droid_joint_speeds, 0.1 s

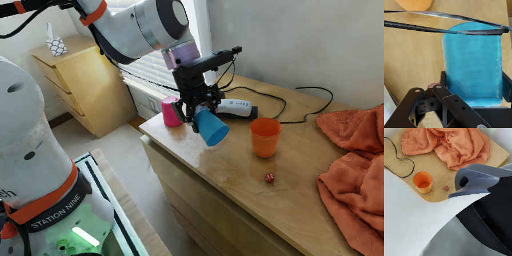R joints 22 2 -13 -154 -37 145 -48, 371 3 67, -4 -37 -93, -100 3 4, 66. Camera 98 -380 438, 40 67 -62, 78 -61 -16

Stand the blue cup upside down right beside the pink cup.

[0.06, -0.15, -0.14, -0.13, 1.27, 0.23, -1.27, 0.71]
